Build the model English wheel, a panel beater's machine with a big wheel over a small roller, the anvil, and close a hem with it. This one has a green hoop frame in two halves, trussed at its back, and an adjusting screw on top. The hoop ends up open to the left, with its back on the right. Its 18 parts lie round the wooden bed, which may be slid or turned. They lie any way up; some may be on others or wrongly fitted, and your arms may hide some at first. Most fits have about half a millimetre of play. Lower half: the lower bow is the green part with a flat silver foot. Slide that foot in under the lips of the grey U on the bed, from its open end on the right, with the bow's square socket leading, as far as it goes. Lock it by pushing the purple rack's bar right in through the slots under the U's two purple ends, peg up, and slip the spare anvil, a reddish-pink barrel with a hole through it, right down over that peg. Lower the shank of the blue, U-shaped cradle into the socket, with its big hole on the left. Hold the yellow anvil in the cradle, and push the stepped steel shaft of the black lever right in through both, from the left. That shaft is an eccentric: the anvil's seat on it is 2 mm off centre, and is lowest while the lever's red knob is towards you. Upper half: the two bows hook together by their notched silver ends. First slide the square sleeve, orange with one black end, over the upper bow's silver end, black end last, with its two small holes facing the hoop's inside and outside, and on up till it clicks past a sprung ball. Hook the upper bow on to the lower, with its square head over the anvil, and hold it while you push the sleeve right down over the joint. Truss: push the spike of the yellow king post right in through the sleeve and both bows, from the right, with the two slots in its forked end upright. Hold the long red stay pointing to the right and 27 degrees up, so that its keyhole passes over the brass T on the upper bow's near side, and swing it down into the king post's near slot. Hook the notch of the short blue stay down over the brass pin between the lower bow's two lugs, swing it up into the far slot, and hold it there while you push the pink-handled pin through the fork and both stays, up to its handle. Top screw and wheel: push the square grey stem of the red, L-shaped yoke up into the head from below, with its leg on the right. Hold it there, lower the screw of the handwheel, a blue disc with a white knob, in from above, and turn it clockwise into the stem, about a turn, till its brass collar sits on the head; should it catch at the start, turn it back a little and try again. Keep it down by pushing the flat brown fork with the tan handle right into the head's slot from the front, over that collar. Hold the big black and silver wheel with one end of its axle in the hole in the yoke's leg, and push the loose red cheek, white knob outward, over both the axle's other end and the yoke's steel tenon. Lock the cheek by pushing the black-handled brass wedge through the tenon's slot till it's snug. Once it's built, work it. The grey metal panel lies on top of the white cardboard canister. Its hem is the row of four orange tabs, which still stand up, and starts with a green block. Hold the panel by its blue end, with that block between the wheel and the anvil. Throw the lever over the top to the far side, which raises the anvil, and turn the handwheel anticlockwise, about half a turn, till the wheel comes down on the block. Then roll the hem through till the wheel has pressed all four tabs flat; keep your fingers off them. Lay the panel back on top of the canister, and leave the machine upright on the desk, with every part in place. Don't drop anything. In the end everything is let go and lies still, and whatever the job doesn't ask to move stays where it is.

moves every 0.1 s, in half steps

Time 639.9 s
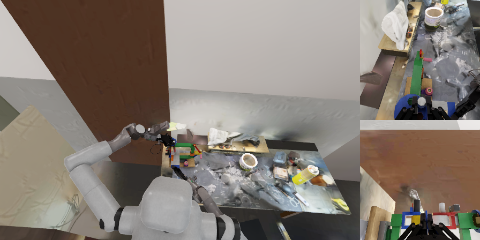C549 R492765374430501571499400500002e585754262 L498724397581558509510500401013e387672333

R498498490
R498498490
R499498487
R498498486
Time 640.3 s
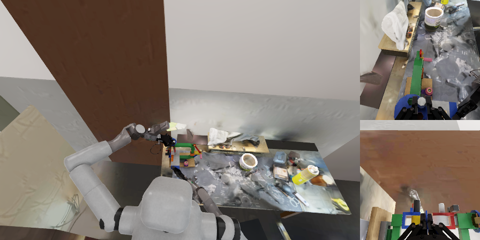C549 R492765373430501571499400500002e585753261 L498724397581558509510500401013e387672333

R498498490
R499498492
R498498490
R498498486
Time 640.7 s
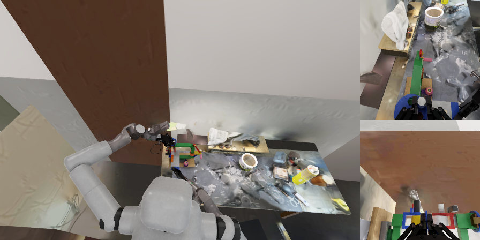C549 R492765372430501571499400500002e586753260 L498724397581558509510500401013e387672333

R498500486
R498498490
R498498494
R498498496
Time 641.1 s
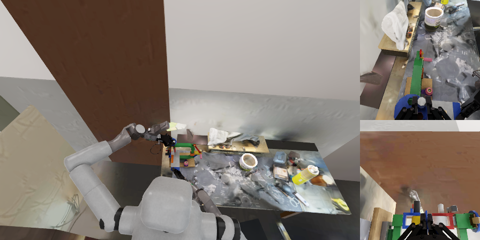C549 R492765370430501571499400500002e586752259 L498724397581558509510500401013e387672333

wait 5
R498500496
R499500494
R501500491
R500500489
R500500489
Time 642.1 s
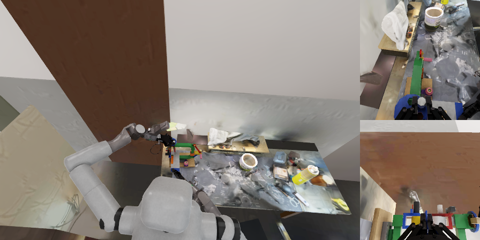C549 R492765368430501571499400500002e586752258 L498724397581558509510500401013e387672333

R499500492
R499500494
R501502491
R500502489
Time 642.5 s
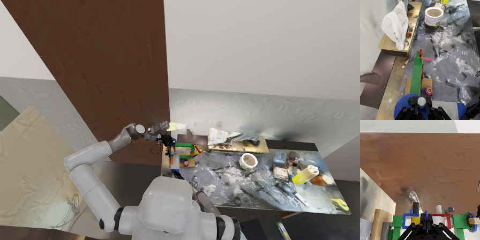C549 R492765367430500571499400500002e587751257 L498724397581558509510500401013e387672333

R501502491
R501504491
R501504491
R501504491
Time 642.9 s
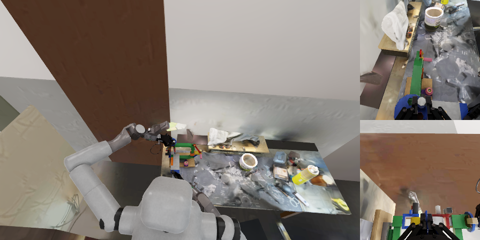C549 R492764365430500571499400499002e587751256 L498724397581558509510500401013e387672333

R501504491
R501506491
R501506491
R500508489
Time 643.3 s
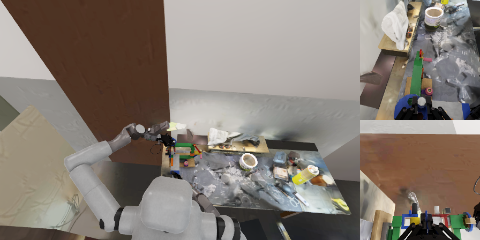C549 R492764363430500571500400499002e588750255 L498724397581558509510500401013e387672333

R501508491
R501510491
R502510488
R502510488
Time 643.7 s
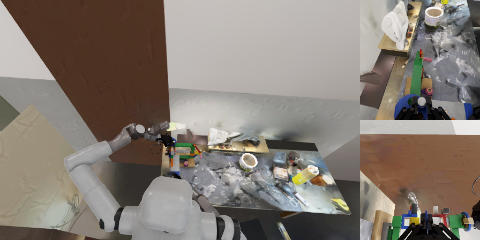C549 R492764362430499571500400499002e588749254 L498724397581558509510500401013e387672333

R500510489
R499510494
R500510496
R501510497
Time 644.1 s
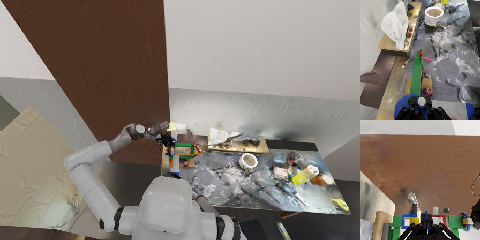C549 R492764361430499571500400499002e589749253 L498724397581558509510500401013e387672333

R502510499
R502510499
R502510499
R502510499
R502510499
R500510500
R500508500
hold
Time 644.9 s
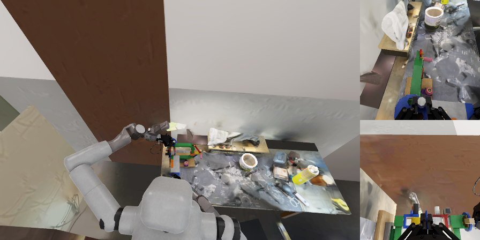C549 R492765361430500571499400499002e589749253 L498724397581558509510500401013e387672333

hold
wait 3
L500500500500500500514
L499502498500500500505
L499502498500500500508
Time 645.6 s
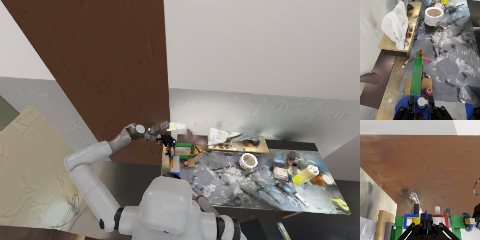C549 R492765361430500571499400500002e589749253 L498724397581558508510500401021e387672333

hold
hold
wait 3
L496496500
L491492499
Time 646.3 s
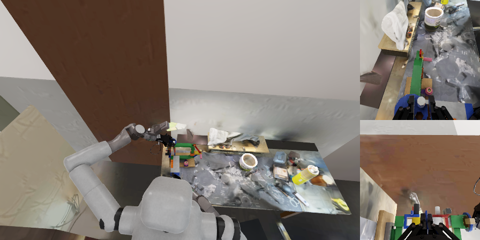C549 R492765361430500571499400500002e589749253 L497724397581557509510500401024e387672332

L482482499
L475476498
L469468498
L466464497
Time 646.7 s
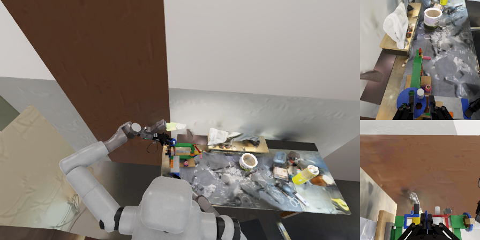C549 R492765361430500571499400500002e589749253 L492719396581558508510500401024e384671329

L480474500
L494490501
hold
hold
R512496497501494497498
